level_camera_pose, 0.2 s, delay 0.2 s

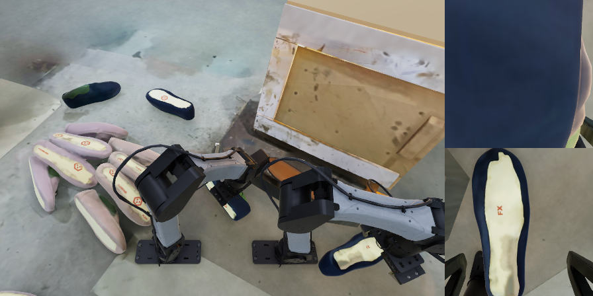R 422 697 150, 10 99 3, 35 0 -94, 97. L 30 822 376, -18 97 16, 76 3 65, 82. Camera 849, 1 83 56, 100 -2 0
R606674288510599503535500406097 L507705344482597516576503565082

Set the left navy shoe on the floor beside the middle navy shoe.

R606674288510599503535500406098 L505690352485595526575493566041
